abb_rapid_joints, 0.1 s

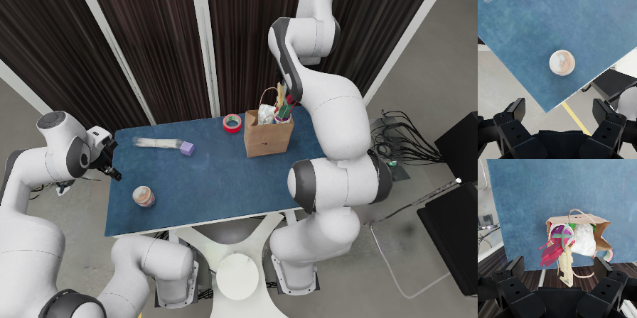R joints 1 -2 -5 -93 1 92 133, 547 -282 488, 1 1 -100, 3 100 1, 85. L joints -17 -48 37 -145 27 102 -5, 307 427 350, 0 1 -100, -59 -81 0, 82. Camera -133 -22 1202, 47 -3 -88, -9 -100 -2
T_ROB_R: MoveAbsJ [0.6,-1.9,-4.6,-93.3,0.8,91.9,133.0], vmax, fine, tool0;
T_ROB_R: g_MoveTo 84.9;
T_ROB_L: MoveAbsJ [-16.7,-47.7,37.2,-144.5,27.3,102.0,-4.6], vmax, fine, tool0;
T_ROB_L: g_MoveTo 82.1;

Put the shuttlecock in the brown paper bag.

T_ROB_R: MoveAbsJ [0.5,-7.5,-4.6,-100.0,-0.3,92.9,133.1], vmax, fine, tool0;
T_ROB_R: g_MoveTo 85.0;
T_ROB_L: g_MoveTo 82.3;
